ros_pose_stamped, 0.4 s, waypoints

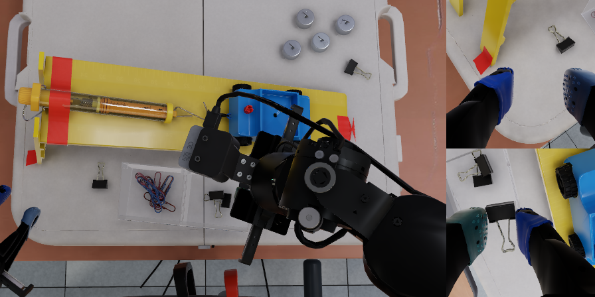R 251 -53 94, 10 27 -96, 95 -32 0, 19. L 222 217 94, 61 -41 -68, -56 -83 0, 37. Camera 204 -35 638, 16 3 -99, 1 -100 -2
right_pose: {position: {x: 0.2514, y: -0.0526, z: 0.0938}, orientation: {x: -0.805, y: -0.575, z: -0.119, w: 0.082}}
right_gripper: {position: 0.0186}
left_pose: {position: {x: 0.2217, y: 0.2174, z: 0.0935}, orientation: {x: 0.876, y: -0.269, z: 0.384, w: 0.116}}
left_gripper: {position: 0.0367}

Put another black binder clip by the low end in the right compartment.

right_pose: {position: {x: 0.2344, y: -0.0118, z: 0.0827}, orientation: {x: -0.803, y: -0.579, z: -0.115, w: 0.084}}
right_gripper: {position: 0.0000}
left_pose: {position: {x: 0.2215, y: 0.2173, z: 0.0935}, orientation: {x: 0.876, y: -0.269, z: 0.384, w: 0.116}}
